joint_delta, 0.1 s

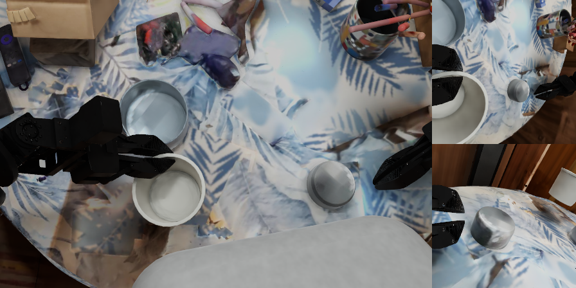R joints -47 -49 73 -58 -35 17 97, 294 -262 56, -54 71 -45, 64 0 -77, 11. L joints 15 65 -2 -143 35 48 -39, 288 128 171, 13 -69 -71, -96 -27 9, 6. Camera 156 38 894, 22 2 -98, 8 -100 0

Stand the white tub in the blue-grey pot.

R500500500500500500500499 L475496492517502505494494
